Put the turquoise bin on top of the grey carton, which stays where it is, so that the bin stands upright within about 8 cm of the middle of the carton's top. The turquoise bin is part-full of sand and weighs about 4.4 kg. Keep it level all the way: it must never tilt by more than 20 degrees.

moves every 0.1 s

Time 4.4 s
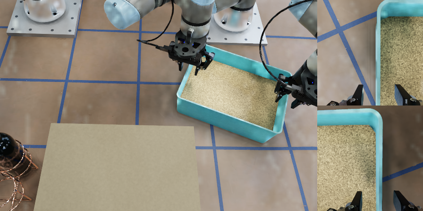C560 R535680390506600498407507536048 L608680362493600502407493536048

R500523501500501500485 L500522501500500500485
R499517501500501500485 L500516500500500500485
R499510501500500500474 L500509500500500500476
R499506501500500500474 L500505500500500500478
R499503501500500500476 L500502500500500500473
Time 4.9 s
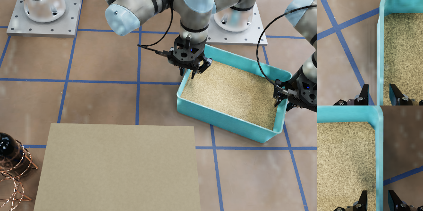C560 R535685390506600497407507536028 L608685362493600502407493536030

R499501501500500500478 L500500500500500500478
R499500501500500500477 L500499500500500500472
R499499501500500500478 L500498500500500500478
R500499500500500500488 L500498500500500500483
R500498500500500500489 L500498500500500500488
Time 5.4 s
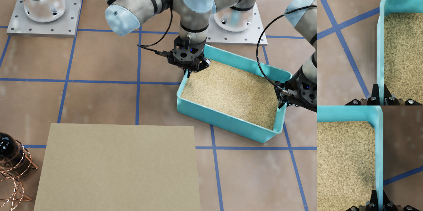C560 R535686390506600497407507536006 L608685362493600502407493536006

R500498500500500500494 L500498500500500500494
R500498500500500500494 L500498500500500500494
R500498500500500500494 L500498500500500500494
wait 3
R500496500 L500495500
R500493500 L500493500
R500485500 L500485499
R501477499 L501477498
R502464498 L502464497
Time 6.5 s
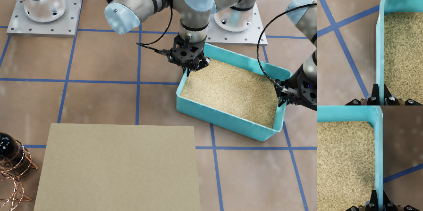C560 R535684391505600498407506536006 L608683363493600503407492536006

R502454498 L502454497
R502442497 L502442497
R502432497500499499494 L502432498
R500420494500498499494 L501420498499498499494
R498411491500497499494 L500410499499497499494
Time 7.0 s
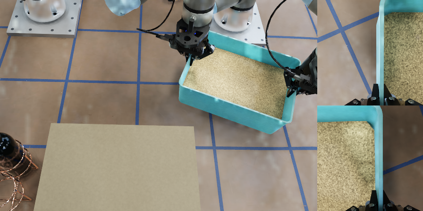C560 R535670390505600498407506536006 L608670363493600503407492536006

R492405484499495499494 L496405496499495499494
R486403477499494499494 L491403492499494499494
R476408466499493499494 L482408484499493499494
R468413457499492499494 L474414478499492499494
R459426447499491499494 L466426469499492499494
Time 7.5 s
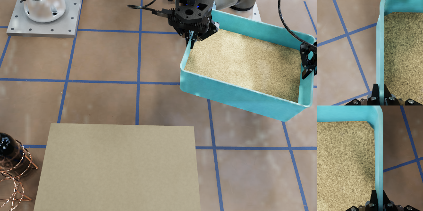C560 R530641382506600499405506530006 L604641359493600503405492529006

R453436439499491499494 L459436463499491499494
R447451432499490499494 L453451457499491499494
R443462427499490499494 L449463453499490500494
R440473424499490499494 L446475450499490500494
R439481422499490499494 L444483448499490500494
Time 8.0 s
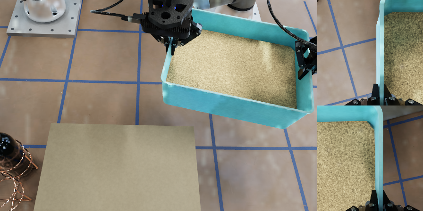C560 R514628362506600499402506520006 L590627347493600502402492520006

R438488421499490499494 L443489447499490500494
R437493420500490500494 L442493446499490499494
R437496420500490500494 L441494446499490499494
R437496419499491500494 L440495445499491499494
R437497419499491500494 L440495443499491499494
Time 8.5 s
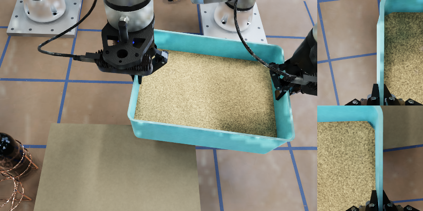C560 R495626339506600500401506510006 L573626331493600502401492510006

R436497419499492500494 L439496442499492499494
R436497419499492499494 L438496441499492500494
R435497420499493499494 L438496440499493500494
R435497421499494499494 L437496438499494500494
R434497421499495500494 L436496436499495500494
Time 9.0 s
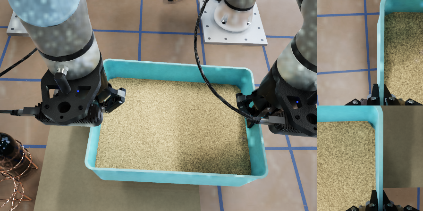C560 R477626315507600501400507502006 L554626313493600501400493502006

R435499425499496500494 L437497437499496499494
R437500429499497500494 L439499438499497499494
R443503436 L445502442
R448505442 L450504446
R457509452 L459508455
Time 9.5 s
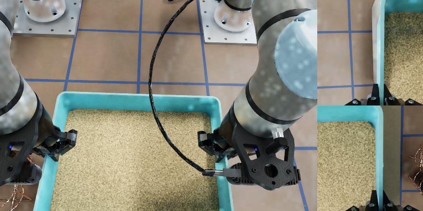C560 R459627295507600501400507499006 L536627296493600501400493499006

R464512460 L466511462
R473514471 L475513472
R481516479 L483515480
R488515486 L490514488
R493513491 L495512492
